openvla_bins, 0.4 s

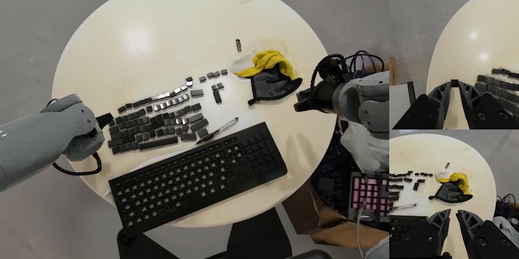R 264 -83 773, -22 -19 96, 93 -35 14, 17. L -270 17 811, -23 7 97, 81 -55 23, 13. Camera 798, 0 -38 -93

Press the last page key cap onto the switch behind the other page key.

128 128 128 128 128 128 51 209 132 110 131 132 141 0
